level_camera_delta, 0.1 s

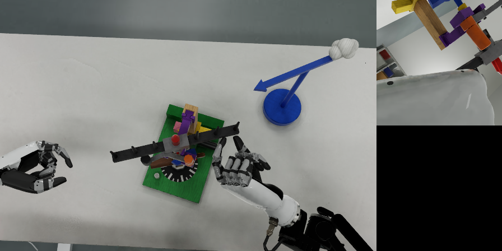R 75 681 186, -40 16 90, -79 -56 -25, 22, tips -42 131 183, -42 174 195, -48 131 147, -67 136 137, -87 143 129. L -230 731 134, 98 -5 -21, 21 32 92, 23, tips 18 112 196, 17 171 199, 28 130 154, 49 134 148, 71 139 144. Camera 956, 0 96 30, 100 0 0

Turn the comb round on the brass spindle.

R499498511500500500507t500501500i500499500 L500500500500500500506t500500500i500500500m500500500
